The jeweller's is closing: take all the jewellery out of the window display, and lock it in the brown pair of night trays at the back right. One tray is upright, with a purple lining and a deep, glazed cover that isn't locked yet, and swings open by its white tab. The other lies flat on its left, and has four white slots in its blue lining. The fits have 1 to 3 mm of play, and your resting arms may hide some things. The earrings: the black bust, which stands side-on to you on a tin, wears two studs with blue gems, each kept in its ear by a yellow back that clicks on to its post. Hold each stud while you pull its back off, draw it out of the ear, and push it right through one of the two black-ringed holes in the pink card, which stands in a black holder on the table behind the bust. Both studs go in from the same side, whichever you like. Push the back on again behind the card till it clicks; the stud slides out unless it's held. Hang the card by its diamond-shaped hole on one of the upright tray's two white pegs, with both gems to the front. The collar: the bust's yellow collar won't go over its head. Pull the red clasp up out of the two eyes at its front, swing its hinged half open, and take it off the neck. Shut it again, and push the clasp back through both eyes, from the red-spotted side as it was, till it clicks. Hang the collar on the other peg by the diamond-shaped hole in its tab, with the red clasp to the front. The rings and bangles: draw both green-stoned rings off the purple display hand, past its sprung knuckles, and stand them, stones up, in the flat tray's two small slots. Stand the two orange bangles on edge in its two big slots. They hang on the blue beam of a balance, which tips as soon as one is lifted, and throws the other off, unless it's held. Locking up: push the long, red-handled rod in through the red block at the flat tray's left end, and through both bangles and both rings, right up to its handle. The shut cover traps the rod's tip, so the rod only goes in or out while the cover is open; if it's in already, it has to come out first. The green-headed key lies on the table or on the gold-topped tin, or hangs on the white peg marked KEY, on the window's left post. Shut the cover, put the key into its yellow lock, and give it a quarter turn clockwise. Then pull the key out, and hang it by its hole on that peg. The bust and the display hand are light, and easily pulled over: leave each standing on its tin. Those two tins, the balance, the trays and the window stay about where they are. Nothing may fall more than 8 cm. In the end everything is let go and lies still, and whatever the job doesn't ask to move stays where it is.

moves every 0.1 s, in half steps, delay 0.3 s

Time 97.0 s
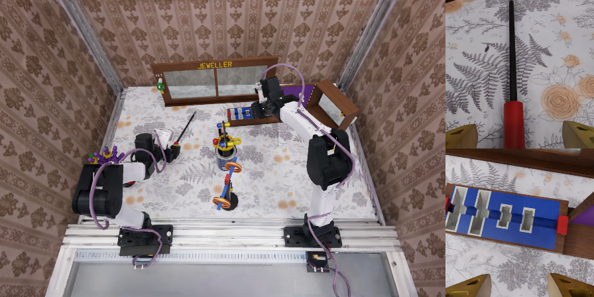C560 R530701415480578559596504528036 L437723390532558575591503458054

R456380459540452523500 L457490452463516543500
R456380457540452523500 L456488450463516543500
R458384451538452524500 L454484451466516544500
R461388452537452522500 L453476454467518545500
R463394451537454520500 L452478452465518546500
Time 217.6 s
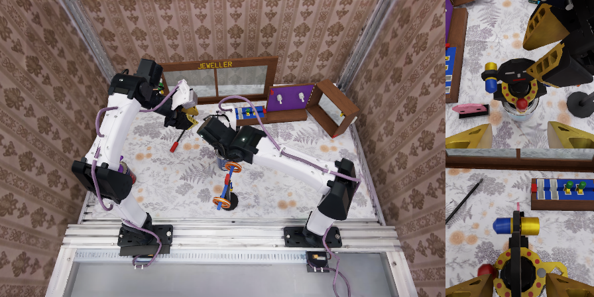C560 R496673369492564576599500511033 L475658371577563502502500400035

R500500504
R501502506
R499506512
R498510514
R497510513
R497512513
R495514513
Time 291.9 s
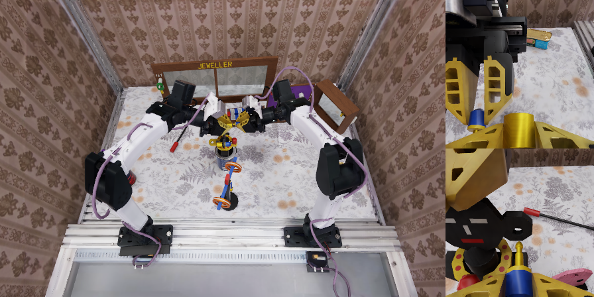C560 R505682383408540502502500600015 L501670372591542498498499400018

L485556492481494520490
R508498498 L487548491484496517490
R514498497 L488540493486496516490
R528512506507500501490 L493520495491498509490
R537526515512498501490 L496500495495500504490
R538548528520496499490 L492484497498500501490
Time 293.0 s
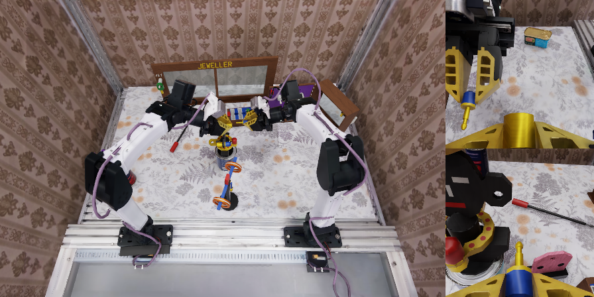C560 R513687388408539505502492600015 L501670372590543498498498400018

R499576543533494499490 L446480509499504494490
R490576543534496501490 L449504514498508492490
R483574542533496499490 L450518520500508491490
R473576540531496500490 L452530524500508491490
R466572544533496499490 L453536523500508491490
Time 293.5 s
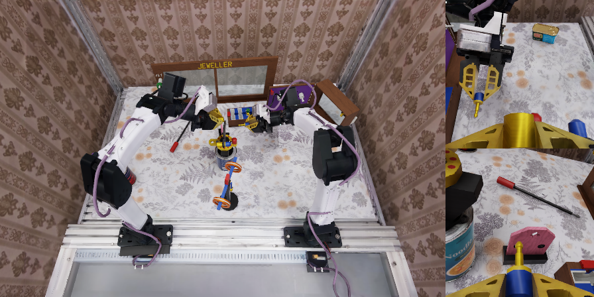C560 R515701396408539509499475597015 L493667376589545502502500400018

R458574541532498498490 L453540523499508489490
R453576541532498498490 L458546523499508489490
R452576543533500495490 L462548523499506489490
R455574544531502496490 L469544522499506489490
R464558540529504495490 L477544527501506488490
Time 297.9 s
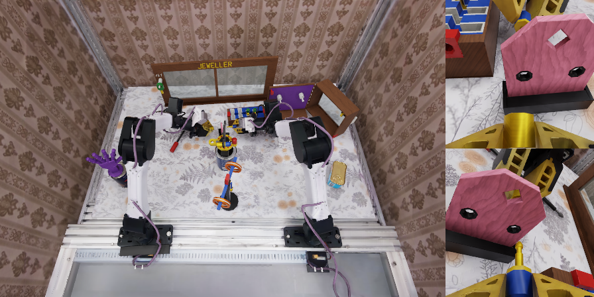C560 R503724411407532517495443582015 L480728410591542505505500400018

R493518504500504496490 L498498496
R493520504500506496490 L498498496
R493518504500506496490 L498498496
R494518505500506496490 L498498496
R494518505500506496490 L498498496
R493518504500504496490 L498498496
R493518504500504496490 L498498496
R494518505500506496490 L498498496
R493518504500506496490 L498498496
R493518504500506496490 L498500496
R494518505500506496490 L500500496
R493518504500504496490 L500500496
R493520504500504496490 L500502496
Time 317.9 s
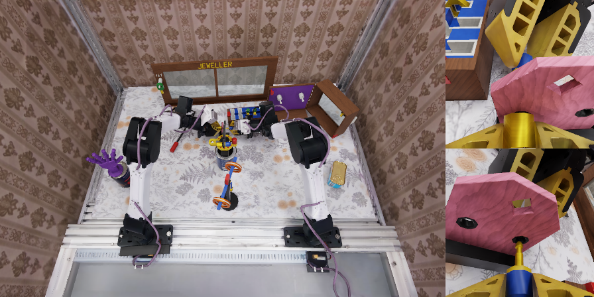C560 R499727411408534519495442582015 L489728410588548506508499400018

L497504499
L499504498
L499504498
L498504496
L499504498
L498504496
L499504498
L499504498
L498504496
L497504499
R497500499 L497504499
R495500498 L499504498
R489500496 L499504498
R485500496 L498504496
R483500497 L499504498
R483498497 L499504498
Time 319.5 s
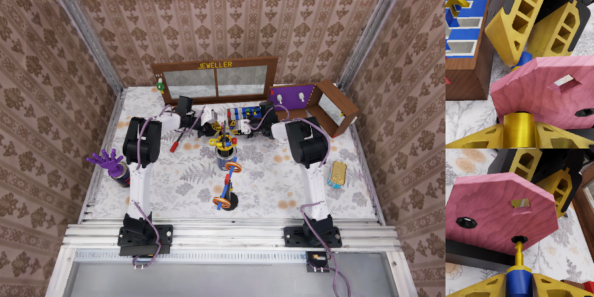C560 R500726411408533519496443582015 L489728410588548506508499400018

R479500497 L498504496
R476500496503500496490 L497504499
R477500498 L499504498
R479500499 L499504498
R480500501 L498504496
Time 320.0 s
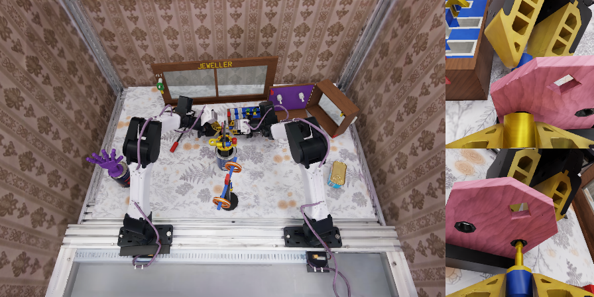C560 R499726410407533518496443582015 L489728410588548506508499400018

R480500501 L499504498
R483500502 L499504498
R483500502 L499504498
R485500501 L499504498
R485500501 L499504498
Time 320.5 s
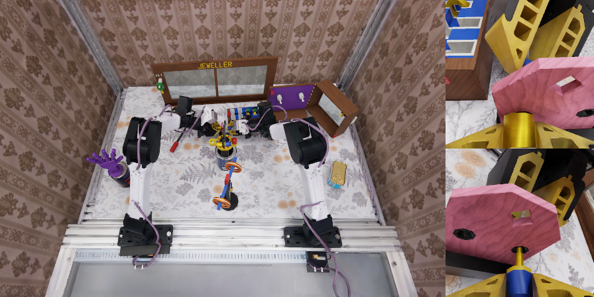C560 R497726410407533518496443582015 L489728410588548506508499400018

R485500501 L499504498
R485500501 L499504498
R485500501
R487498502
R490498503
R495498503
R500500500
hold
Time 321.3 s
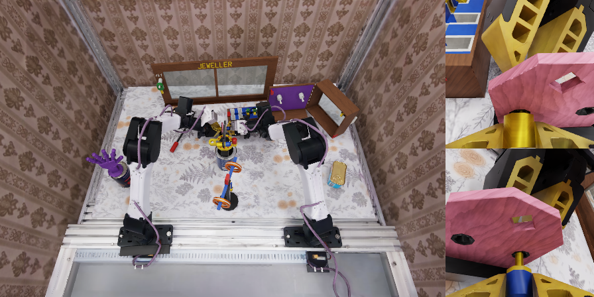C560 R496727410408534519496442581015 L489729410588548506508498400018

hold
hold
hold
R498500501
R496498502
R495498503500502500490
R496498502
R496498502
R496498502
R496498502
R496498502
hold
R496498502
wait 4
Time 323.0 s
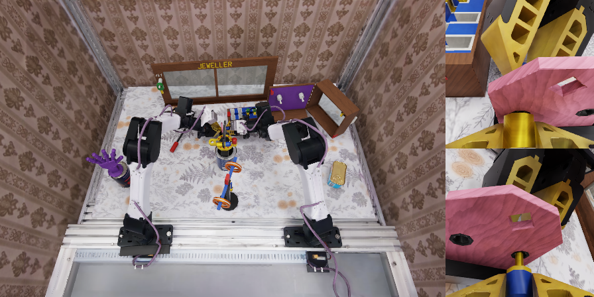C560 R496727410408534520496442582015 L489729410587548506508498400018

hold
L500498500
hold
L500496500
R502498504 L499498498
R502498504 L503498496
R502498504500502500490 L505498496
R497498504 L507496496
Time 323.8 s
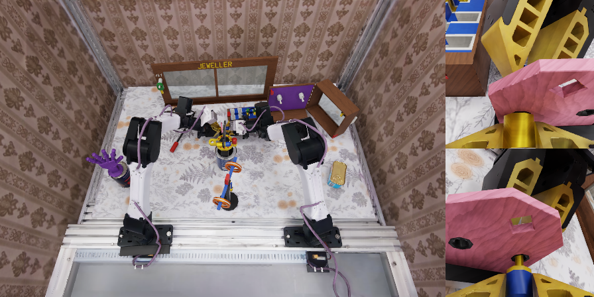C560 R495726410408534520496442581015 L489729410588548506508498400018

R495498503 L507496496
R490498503502504499490 L507496496
R487498502 L507496496
R486498503 L507498496
R486498503 L506498495
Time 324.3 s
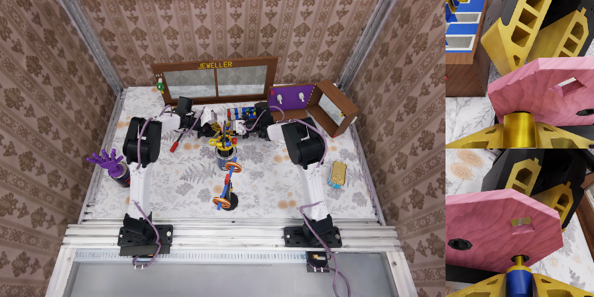C560 R495727410408534520497443582015 L489729410588548506508498400018

R483496502504504498490 L506498495
R480496501504504498490 L506498495
R500500500500500500490 L500500500500500500490
R500500500 L500500500
hold
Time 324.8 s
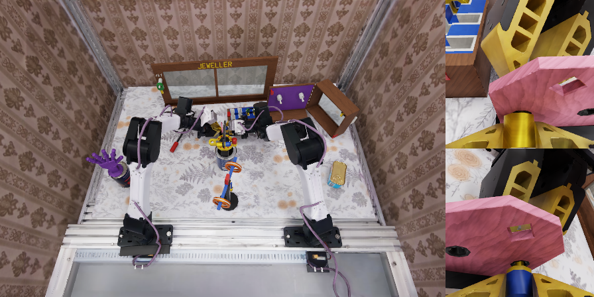C560 R494727410409535521497443582015 L489729410588547506508499400018

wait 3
R499496498 L502496499
R497494499 L504494498501500497490
R497492499501498502490 L504494498
R497490499504498503490 L504492498
R497488499 L504490500501502497490
R497486499504496503490 L504488500
R496486497504496503490 L504488500
R496486497504496505490 L504486500
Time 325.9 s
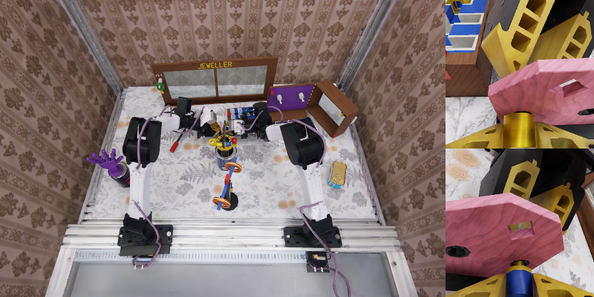C560 R494727411409535522498443582015 L489729410588547507508500400018

R496486497504496505490 L506486499
R496486497504496505490 L504486500
R496486497504496505490 L504486500
R496486497504496505490 L506486499
R496486497504496503490 L506486499
R497486499504496503490 L504486500
R497486499504496503490 L504486500
R497486499504496503490 L504486500
R497486499504496503490 L504486500
R497486499504496503490 L504486500
R496486497504496503490 L504486500
R497486499 L504488500
R496488500 L504488500
R496488500 L504488500
R496488500 L504488500
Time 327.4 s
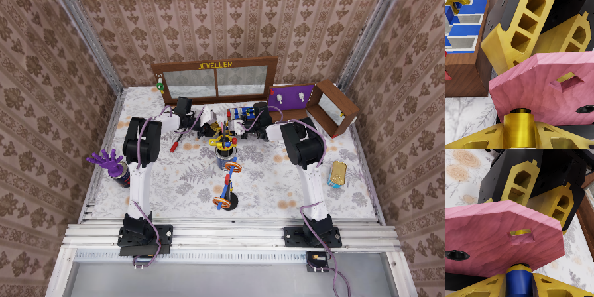C560 R494726410409535521498443582015 L489728410588547506508499400018

R496488500 L504488500
R496488500 L504488500
R496488500 L503488501
R496490500 L504490500
R496490500 L504492500
R496492497 L503492501
R496492500 L503492501
R495492498 L503492501
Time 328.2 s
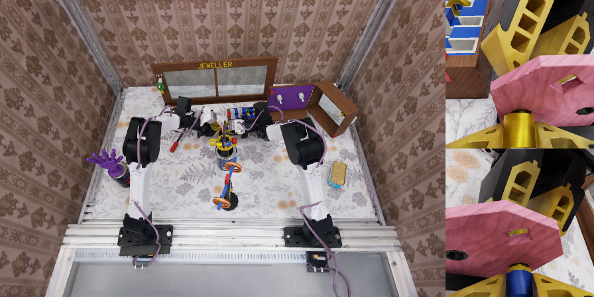C560 R494726411408534521498443582015 L489728410588546506507499400018

R497492499 L503492501
R496492497 L502494499
R497492499 L503494501
R498494501 L503494501
R501496502500500500490 L501492502
R505500502498502501490 L499492503
R509506505497504499490 L497492504504500498490
R511510504496506497490 L495494504
R515516504496508495490 L495494507
R518520505493508495490 L491492509504498498490
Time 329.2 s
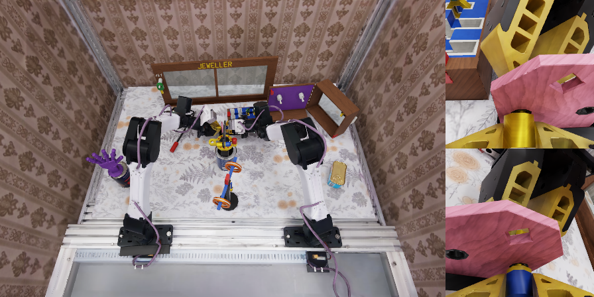C560 R494726411408534521497442582015 L489727410589546506507499400018

R521524506492510493490 L489492510
R521526506492510493490 L489492510
R523528506489510492490 L489492510
R523526506489510492490 L489492510
R523526506489510492490 L489492510
R521528507489510492490 L489492510
R521528507489510492490 L493492508
R523528506489512492490 L495492507
R523530506489512492490 L495496507
R522530505489512492490 L495496507
R522530505489512492490 L495496507
R522530505489512492490 L495496507
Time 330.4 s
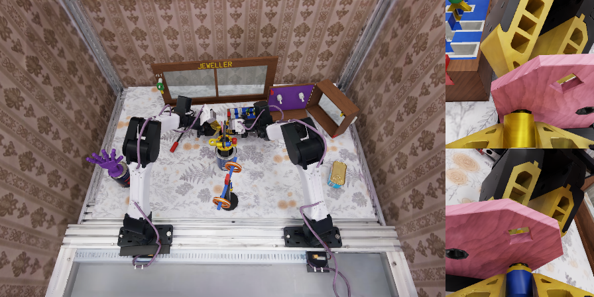C560 R494725411408533520497442582015 L489727410589545506507499400018

R522530505489512492490 L495496507
R523530506489512492490 L495496507
R522530505489512492490 L495496507
R519530502489510492490 L496496506
R519530502489510492490 L495496504
R519530502489510492490 L495496504
R519530502489510492490 L495496504
R519530502489510492490 L495496504
R519530502489510492490 L497496504
R516528501489508492490 L497496504
R516528501490508494490 L497496504
R515524499492508493490 L497496504
R515524499492508493490 L497496504
R513524500493506495490 L497498504
R513522498493506495490 L499496503
R507520496493504495490 L503498501
R504518494494504496490 L504498500
R501514493494502496490 L508498498
R498512492496500497490 L510498497503500501490
R496510491 L511500495
R495508489497498499490 L513500494
R492506488 L513500494503502501490
R490502489498496501490 L513500494
R489502487 L513500494
R490502489 L513500494
R491502491 L511500495
R493502490 L511500495
R493502490 L511500495
R491502491 L511500495
R491502491 L511500495
R493502490 L511500495
R493502490 L511500495
R491502491 L511500495
R491500491 L509498496
R491500491 L509498496
R489498492 L506498495
R488498490 L506498495
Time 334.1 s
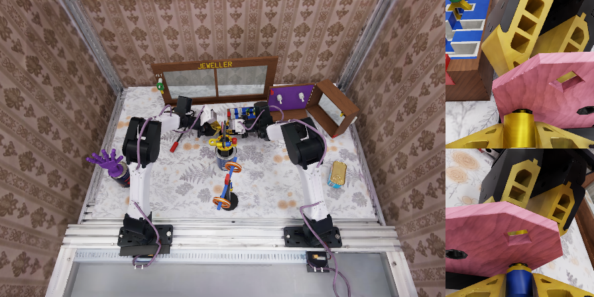C560 R494726411408533521498443582015 L489727411588546507507501400018

R488500490 L506498495
R488498490 L506498495
R488500490 L506498495
R491500491 L506498495
R488500490 L506498495
R488500490 L506498495
R488500490 L506498495
R488498490 L506498495
R488498490 L506498495
R489498492 L506498495
R489498492 L505498496
R489498492 L505498496
R489498492 L505498496
R488498490 L505498496
R489498492 L505498496
R489498492 L505498496
R489498492 L505498496
R489498492 L505498496
R489498492 L505498496
R488496490 L505498496
R488494490503496501490 L505498496
R487492491503494501490 L505498496
R487490491504494503490 L505498497
R484488490504494503490 L505498497
R482484491506492504490 L505500497
R481484489506492504490 L505500497
R480482487507492505490 L507500496
R479480488507490505490 L507502496
R479478488507490505490 L507502496
R477476489507490505490 L508500498
R477476489507490505490 L506500499
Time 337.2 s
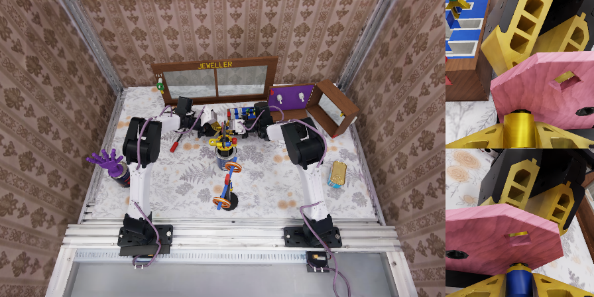C560 R494726410408534521498444582015 L489728410588546507508500400018

R477476489507490505490 L506500499
R477476489507490505490 L506500499
R479476488507490505490 L506500499
R479476488507490505490 L506500499
R477478489507490505490 L506500499
R477476489507490505490 L506500499
R479476488507490505490 L506500499
R479478490507490505490 L506500499
R482478491507492505490 L504502500500502500490
R488480495506494504490 L500504500498500501490
R493482499506496504490 L496506502
R493484499506496504490 L496506502
R496486500506498504490 L493508504497498504490
R500488504505498502490 L490510503497496504490
R505490506505500502490 L488512503495496504490
R508492507504502500490 L487514504496494506490
R509492509 L485514505496494506490
R510494511 L484516503495494507490
R509494509 L484516503495494507490
R510494511 L484514503495494507490
R509494509 L484514503496494506490
R509494509 L484514503496494506490
R509494509 L484516503495494507490
R510494511 L484516503495494507490
R510494511 L485514505495494507490
R509494509 L484514503494494505490
R509494509 L484516503494494505490
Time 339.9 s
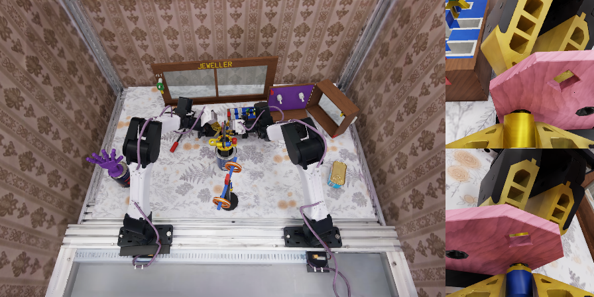C560 R494726410408534521498443582015 L489728410588547507508501400018

R509494509 L484514503495494507490
R509494509 L484516503495494507490
R509494509 L484516503495494507490
R506494508 L484516503495494507490
R505494506 L484516503495494507490
R505494506 L484516503495494507490
R505494506 L484514503495494507490
R505494506 L484514503494494505490
R505494506 L486514503495494504490
R505494506 L486514503495496504490
R505494506 L486514503496496506490
R505494506 L487514504496496506490
R503494505 L487514504495496504490
R503494505 L487514504495496504490
R503494505 L486514503495496504490
R503494505 L486514503495496504490
R503494505 L486514503495496504490
R503494505 L486514503495496504490
R500494504 L490514503495496504490
R497494504 L494514501496496506490
R493494504 L496514500496496506490
R487494502 L498514501495496504490
R485494501502502499490 L500514500495498504490
R482494500 L502514499495498504490
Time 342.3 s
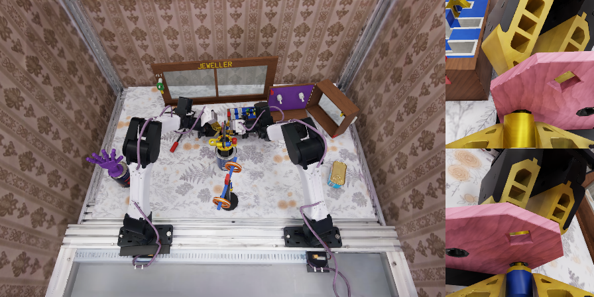C560 R495726410408534521498443582015 L489728410588547508508500400018

R478494500 L504514500496498506490
R475492499502504499490 L507514501496496506490
R476492501 L507514501497498504490
R476492501 L508514498
R478492500 L508512498
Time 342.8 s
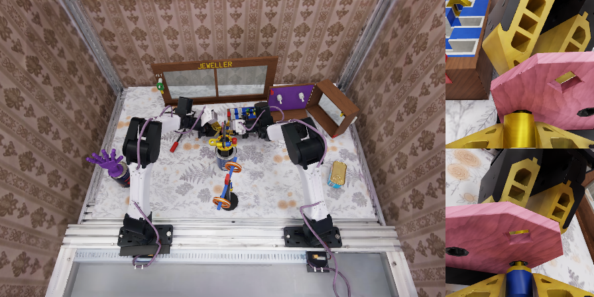C560 R495726411408534521498443582015 L489728410588548508509500400018

R478492500 L508512498
R478492500 L508514498
R478492500 L508514498
R478492500 L508512498
R479492499 L508512498
R500500500500500500490 L500500500500500500490
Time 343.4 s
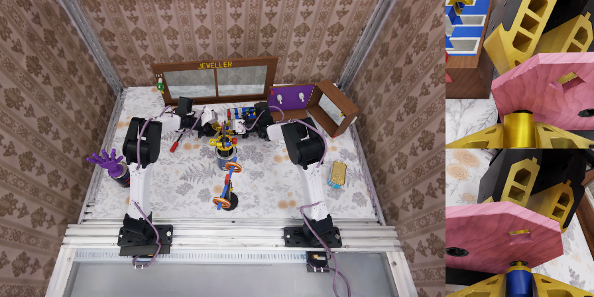C560 R495726411409534522498444583015 L489728410587548508510499400018

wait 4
R497500499
R495500498 L502500499
R493498499 L504502500
R493498499 L504502500501500502490
R491498500 L504502500
R490498498488506503490 L504502500513506503490
R488498499478510506490 L506502499522512505490
R488498499477510507490 L506502499522512505490
R490498498482508504490 L506502499520512504490
R490498498500500500490 L507504496504504500490
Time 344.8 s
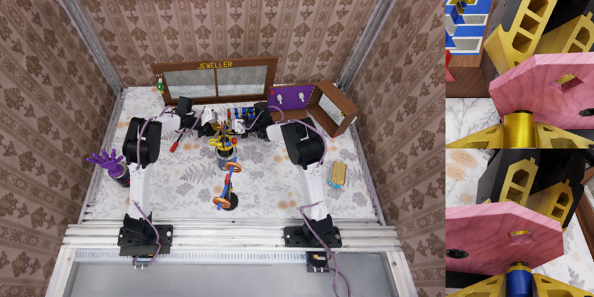C560 R494726411409534522500446584015 L489728411587549509510502400017

R490498498516494497490 L507504496488496499490
R490498498531488491490 L507504496474486497490
R490498498541484489490 L507504496464480495490
R490498498538486490490 L507504496467482496490
R491498495531488491490 L507502496474486497490
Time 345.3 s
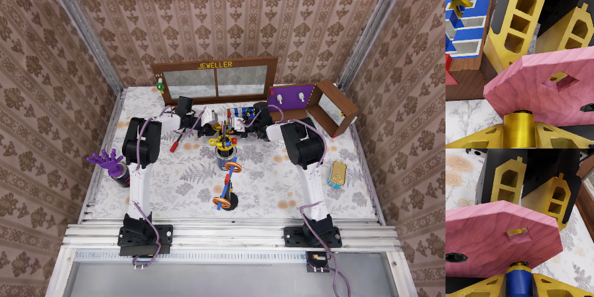C560 R494726411409534523503450587015 L489728411586549510508506401018

R491498495510496497490 L508502498493498499490
R491500495494502501490 L508502498509506500490
R491498495477508507490 L508502498526516503490
R491500495465512510490 L508502498538522504490
R491500495467512510490 L507502496536522505490
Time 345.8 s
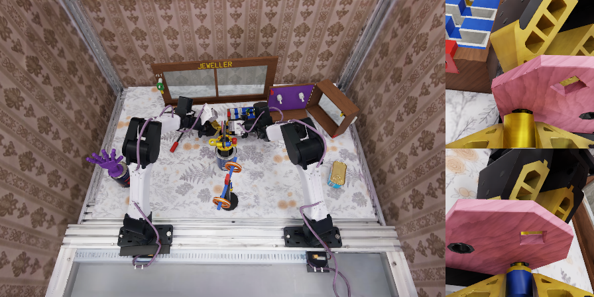C560 R494726412409534523496437578015 L489728411586549510516492402018

R491498495472508507490 L509502496530520503490
R491498495490502503490 L509502496512510501490
R491498495506496499490 L508502494495500498490
R491500495516494497490 L508502494487496497490
R491498495520492495490 L508502494483494497490
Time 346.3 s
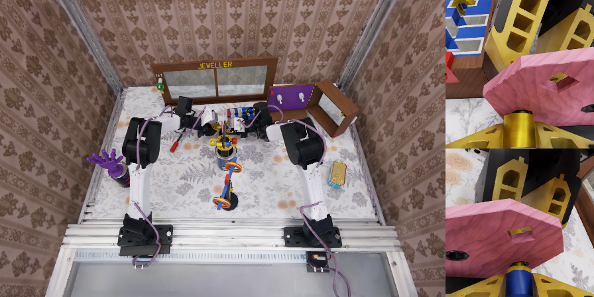C560 R494726411409534523504450587015 L489728412586550511508507401018

R491498495516492497490 L508502494486496498490
R491498495512494497490 L508502494490498498490
R491498495508494498490 L508502494493500499490
R491498495506496499490 L508502494
R491498495506496499490 L508502494
